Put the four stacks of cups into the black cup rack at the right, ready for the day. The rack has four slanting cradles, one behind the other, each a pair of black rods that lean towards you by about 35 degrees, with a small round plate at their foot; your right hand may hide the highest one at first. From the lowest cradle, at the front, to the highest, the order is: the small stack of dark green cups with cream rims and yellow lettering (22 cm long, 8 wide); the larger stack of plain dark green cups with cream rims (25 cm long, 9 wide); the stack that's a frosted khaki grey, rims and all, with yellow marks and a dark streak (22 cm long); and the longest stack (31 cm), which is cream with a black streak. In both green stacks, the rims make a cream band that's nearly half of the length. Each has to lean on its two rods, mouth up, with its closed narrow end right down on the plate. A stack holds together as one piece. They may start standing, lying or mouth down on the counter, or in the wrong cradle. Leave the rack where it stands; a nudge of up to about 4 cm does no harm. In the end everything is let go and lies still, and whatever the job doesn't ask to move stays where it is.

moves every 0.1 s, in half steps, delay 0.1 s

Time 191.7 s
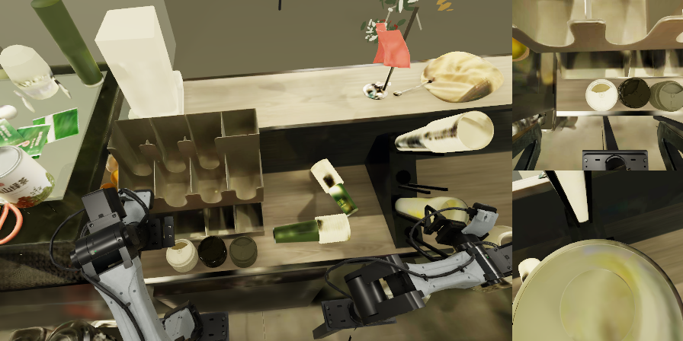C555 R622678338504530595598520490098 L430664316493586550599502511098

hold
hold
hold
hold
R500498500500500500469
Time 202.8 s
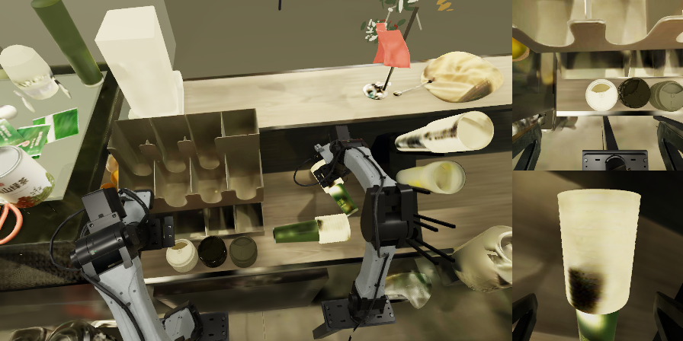C555 R560720393504596527588483545098 L430664316493586550599502511098

R509518500497504497500
R509516500497504497500
R506514499
R504510500
R503504501
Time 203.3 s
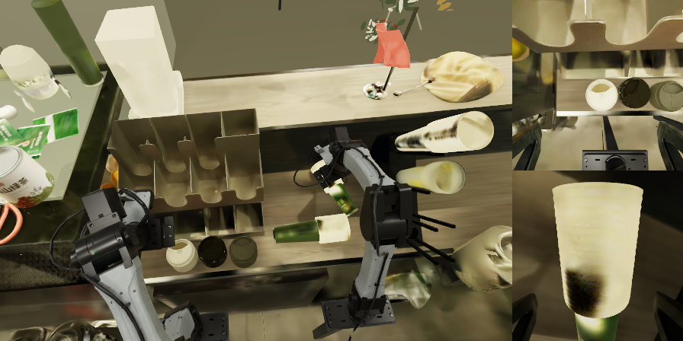C555 R561722392506596526588483545098 L430664316493586550599502511098

hold
hold
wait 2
R503514501
R506526504
R506544504
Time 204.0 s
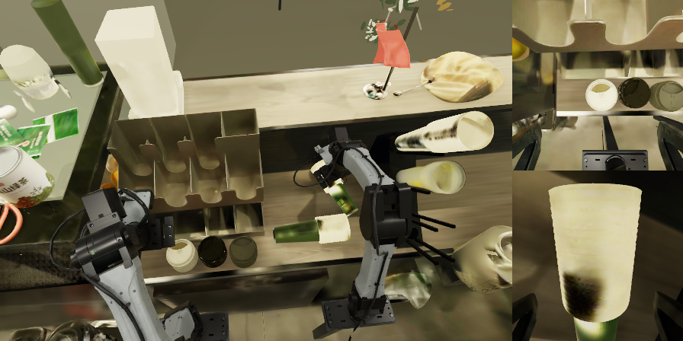C555 R561723393506596527588482544098 L430664316493586550599502511098

R506552504
R508552503
R509550505
R511540504499500498500
R511534504
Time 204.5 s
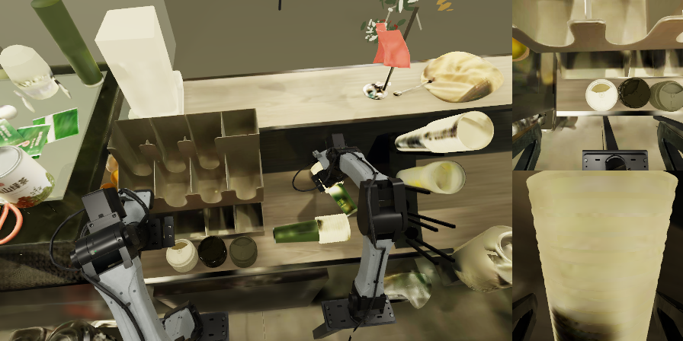C555 R561733395506596527588482544098 L430664316493586550599502511098

R511520500
R510510498
R510502498
R510502498
R510502498
R510502498
R508500499
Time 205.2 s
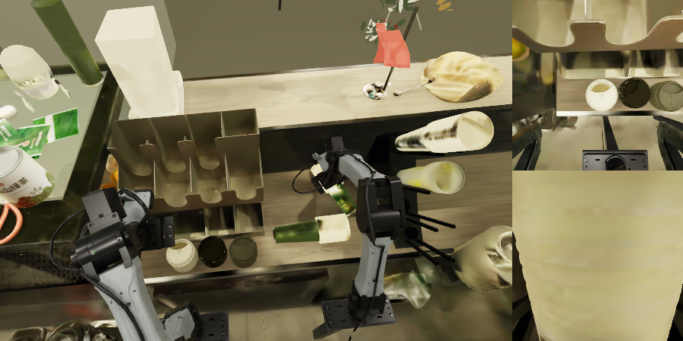C555 R561736395506596526588482544098 L430664316493586550599502511098

hold
hold
hold
hold
R500498500501500502460
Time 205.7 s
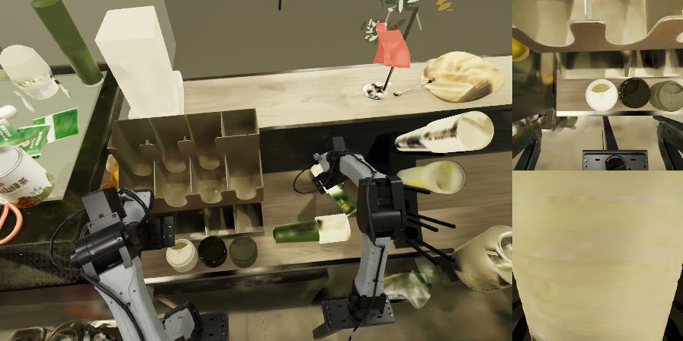C555 R562736395507596526588482544098 L430664316493586550599502511098

R500500500501500502460
R499498498501500502480
R497498499501500502480
R497498499501500502479
R498478501
R500456504503500501490
R501430508510518502490
